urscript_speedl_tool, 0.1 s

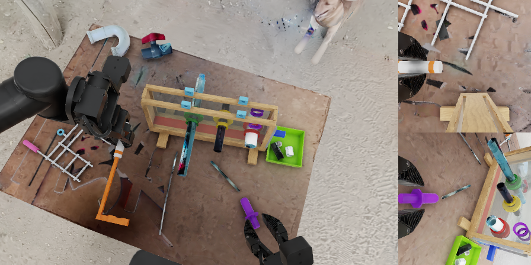R 136 793 110, -29 59 75, 93 0 36, 33. L -196 777 311, 0 100 6, 98 1 -21, 18. Camera 845, 0 92 39, 100 0 0

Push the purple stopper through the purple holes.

speedl(in_tool([0.000, 0.000, 0.000, 0.00, 0.00, 0.00]), a=5) # right
rq_move(171) # right
speedl(in_tool([0.001, -0.010, 0.020, 0.02, -0.06, -0.02]), a=5) # left
rq_move(255) # left
